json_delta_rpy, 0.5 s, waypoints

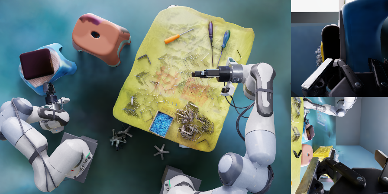R 581 -124 276, -34 94 0, 0 0 100, 88. L 308 676 -234, 84 53 -5, -5 -3 -100, 47. Camera 410 51 1592, 0 0 -100, 33 -94 0

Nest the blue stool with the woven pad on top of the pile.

{"right": {"position": {"x": -0.8, "y": -0.5, "z": 0.5}, "rotation": {"roll": 0.2, "pitch": 0.1, "yaw": -0.2}}, "left": {"position": {"x": 2.9, "y": 0.4, "z": 27.8}, "rotation": {"roll": 0.0, "pitch": -0.1, "yaw": 0.0}, "grip": 0.07}}
